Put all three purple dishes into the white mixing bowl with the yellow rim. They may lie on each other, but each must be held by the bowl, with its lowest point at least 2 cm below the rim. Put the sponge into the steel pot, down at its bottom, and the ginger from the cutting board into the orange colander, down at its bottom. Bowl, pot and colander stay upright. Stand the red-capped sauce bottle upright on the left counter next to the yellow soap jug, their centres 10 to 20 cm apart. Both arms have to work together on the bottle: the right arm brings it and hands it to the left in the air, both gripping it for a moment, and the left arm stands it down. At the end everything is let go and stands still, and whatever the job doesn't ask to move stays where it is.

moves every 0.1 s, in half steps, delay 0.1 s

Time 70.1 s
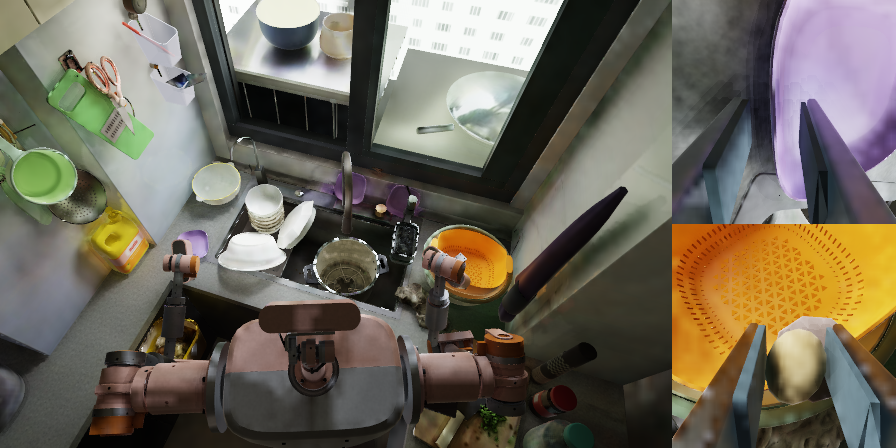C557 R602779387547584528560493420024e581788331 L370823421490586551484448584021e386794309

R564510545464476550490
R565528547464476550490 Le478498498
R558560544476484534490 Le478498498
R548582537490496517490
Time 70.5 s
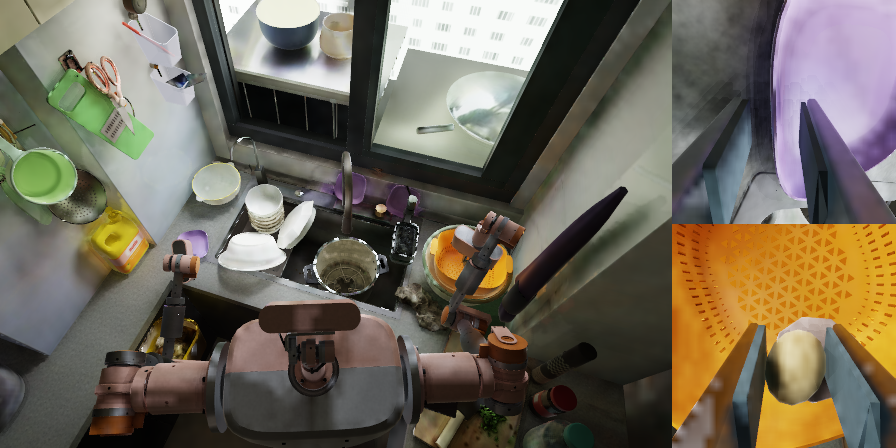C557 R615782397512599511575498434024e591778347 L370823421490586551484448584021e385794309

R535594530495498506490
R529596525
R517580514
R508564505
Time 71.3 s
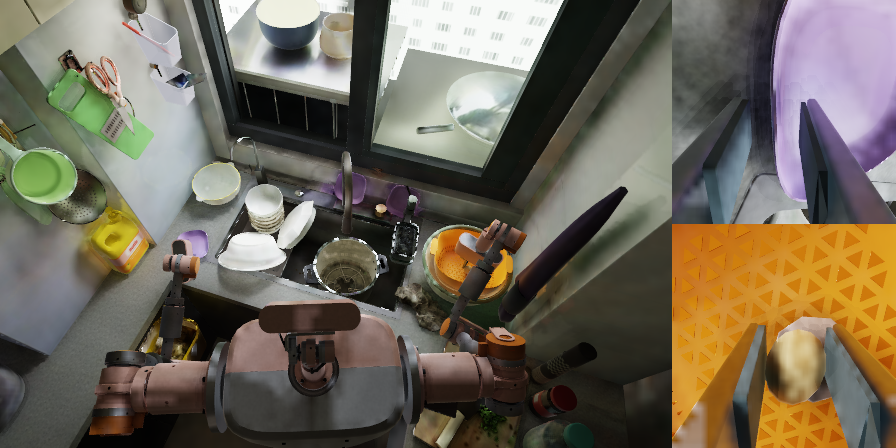C557 R623808404507600507576499435024e591783340 L370823421491586551484448584021e384794309

hold
hold
hold
R500500500500500500518 L500500500500500500479
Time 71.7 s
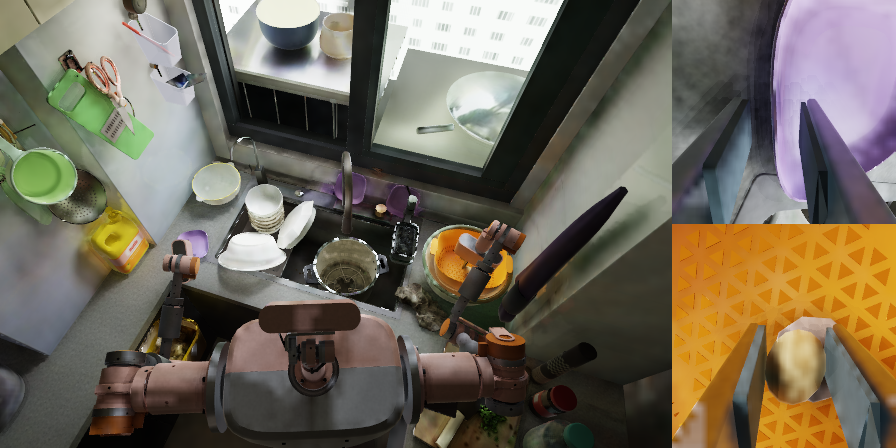C557 R622809404507600507576499435024e590784339 L370823421490586551484448584021e382794308

R500500500500500500518 L500500500500500500479
R500500500500500500508
hold
hold
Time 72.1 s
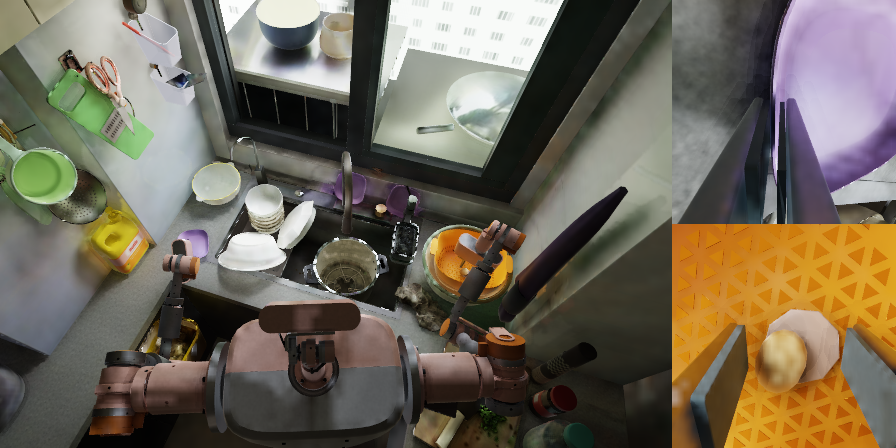C557 R622809404507600507576499435042e590784339 L370823421490585551484448584003e382794308

hold
R494484503 L500482502
R485466504 L502466504
R471428511 L504430521
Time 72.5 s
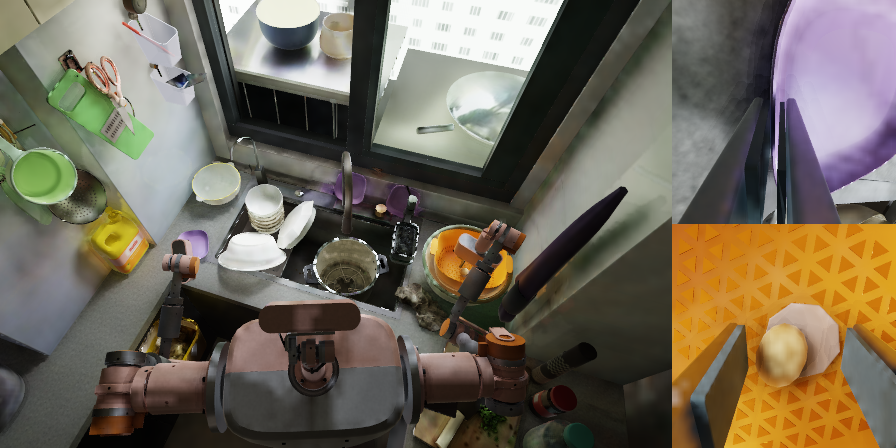C557 R621807404506600506576499435042e590783341 L370821421491586550484449584003e382793310

R460396516 L508402533
R444386534505486494500 L514410572502504500498
R434392549507474491500 L521434601504506500498
R426420568509452487500 L524456615502506500498
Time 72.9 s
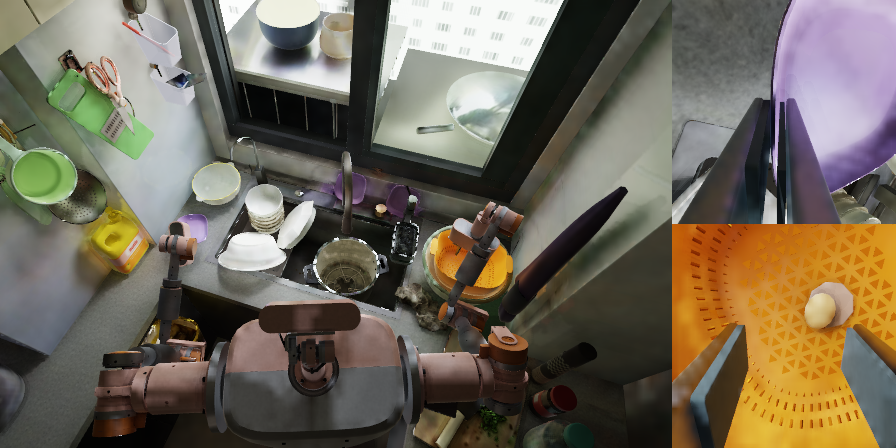C557 R612788408508599508580499440042e589775351 L373805431491585551485448584003e382787324

R424446584512438483500 L523466621502506500498
R424460588512434479500 L523470623502506500498
R424468584512432479500 L525470621502506500498
R424470584512432479500 L525470619502506500498
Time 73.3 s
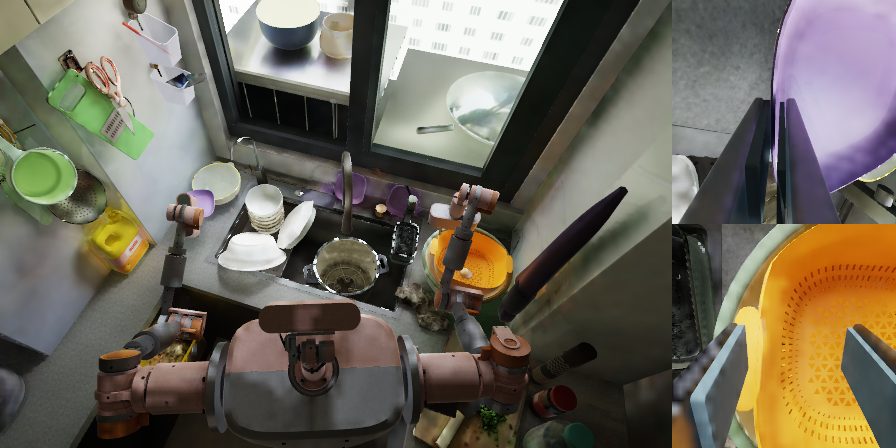C557 R597777425514597521598490480042e585769358 L376799455493585553489447584003e382775344

R424470584512434479500 L525470619502506500498
R426474587512434481500 L522482615502506500498
R428478589512432481500 L518496609
R438488594512434481500 L511528580500502500498
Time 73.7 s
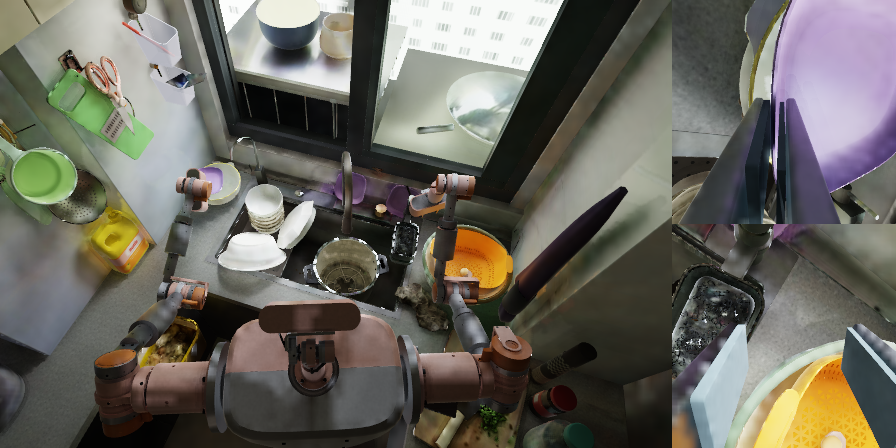C557 R582772443513592536593476528042e582764362 L381795480495584554492445583003e385758359

R443498596512434481500 L506552557
R454520606512434479500 L501562532
R466534613512436479500 L500560518e498474514
R477544604510444483500 L501550510
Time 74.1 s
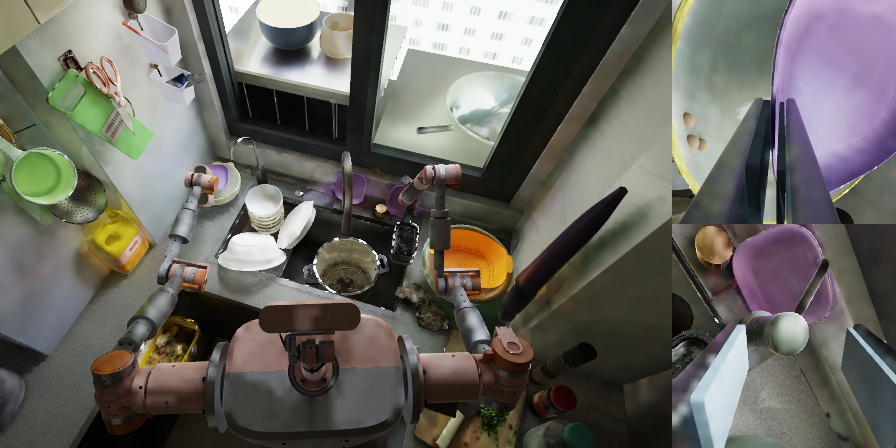C557 R570773465504587549564460566042e584760366 L382805490495584554493446584003e387746367

R484544593507452487500 L498546502
R491532563505468490500 L498534500
R496518540503480494500 L498526500
R498510518500490498500 L500512500
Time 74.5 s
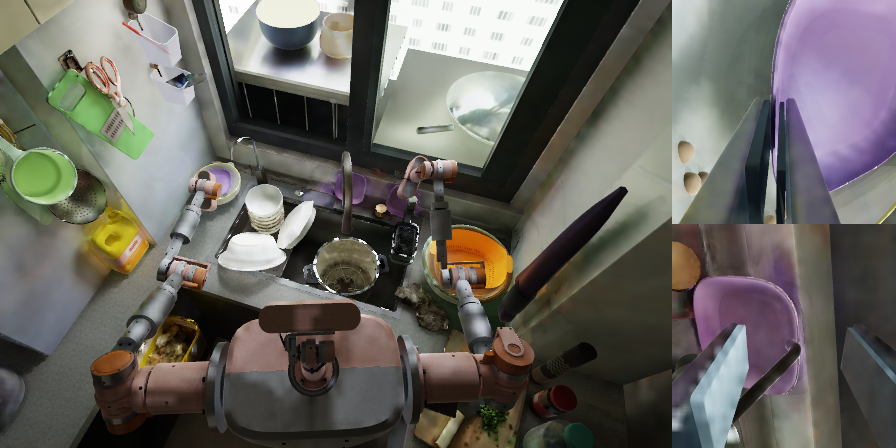C557 R567781481496584554537451579042e586755369 L382814491495584554494446584003e387744368

R501504506e492498501
Re490502499
hold
hold
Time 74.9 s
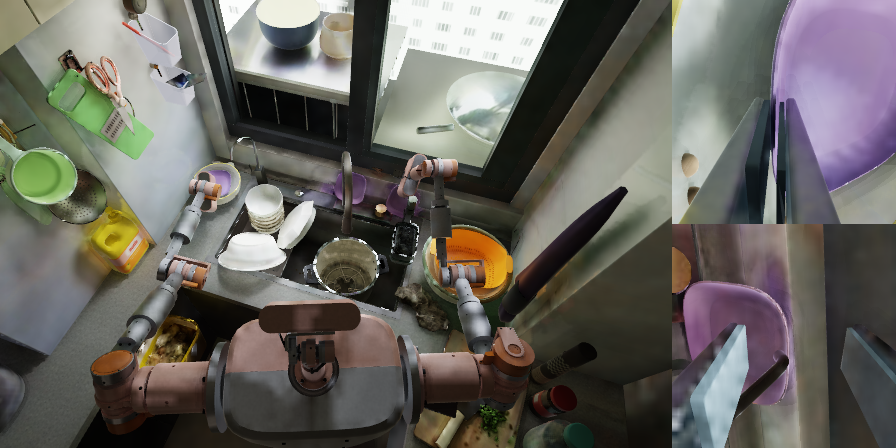C557 R567781483494584554535451580042e586754370 L382815491495584554494446584003e387744368

hold
R500500500500500500480 L500500500500502500514
R500500500500500500480 L500500500502502500511
R500500500500500500492
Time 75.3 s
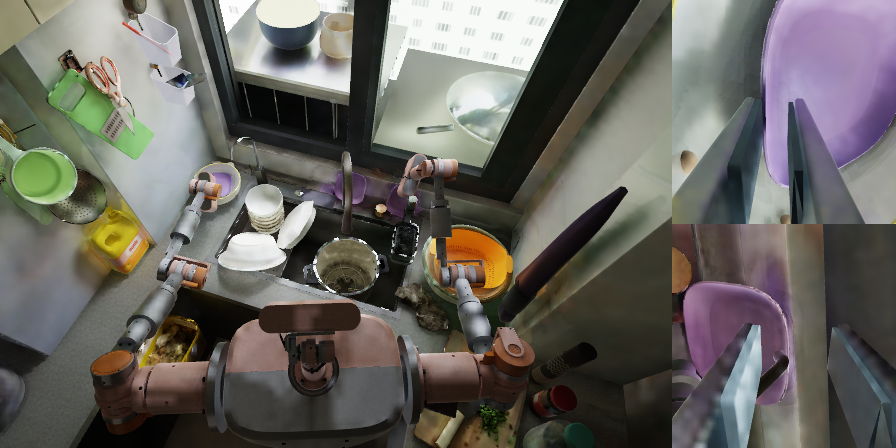C557 R567781483494584554535451580027e586754370 L382814491496584554494445584013e388744368

hold
hold
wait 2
R502510504499498494500 L501490494
R503518508497498490500 L501478488
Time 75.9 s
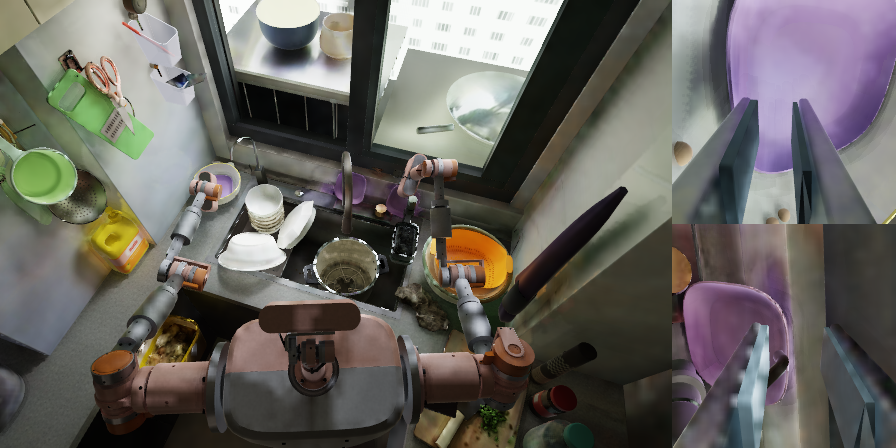C557 R567781483495584554534451580022e585754370 L383814491496583555494445583014e387746367

R504538517496496481500 L502444466
R506550523495494475500 L502416444
R506552521492496477500 L502408442
R504546521494496481500 L502414446
